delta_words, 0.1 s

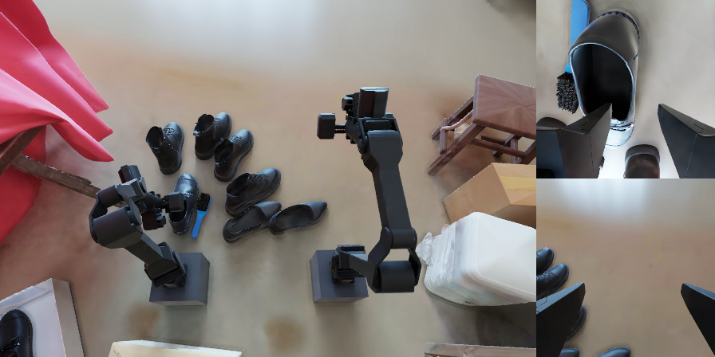R 222 646 514, -2 64 77, 100 0 2, 86. L -356 969 385, 10 97 21, -99 12 -9, 40. Camera 1085, 1 89 46, 100 -1 0

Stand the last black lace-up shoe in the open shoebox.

R right 0 open 1 L down 11 away 3 tipaway 0 close 1
